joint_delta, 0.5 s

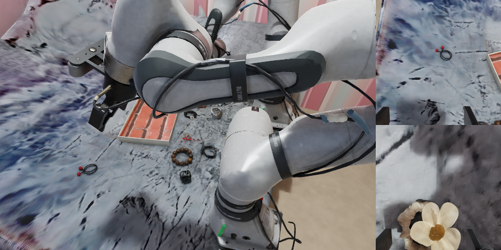R joints -3 12 -6 -156 4 168 10, 386 -378 27, 0 0 -100, -41 -91 0, 89. L joints 7 -63 5 -164 -1 128 10, 346 359 388, 46 -1 -89, 1 -100 1, 89. Camera -21 701 767, 30 -69 -66, -91 -40 0

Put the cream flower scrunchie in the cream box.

R497504501502501502492462
